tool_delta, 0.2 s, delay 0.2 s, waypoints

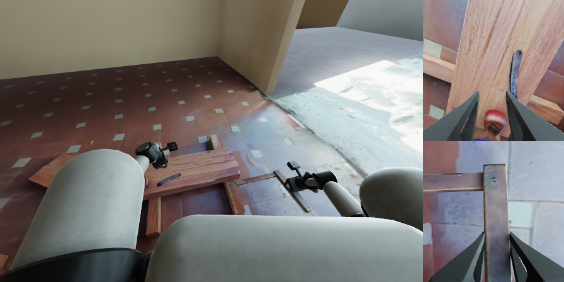R 418 711 360, -15 92 35, 97 6 25, 34. L -250 632 440, 11 98 19, 55 10 -83, 39. Base. Camera 839, 1 72 69, 100 -1 0

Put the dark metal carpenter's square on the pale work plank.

R530466497504501493466 L500500501501501501502 B500500500
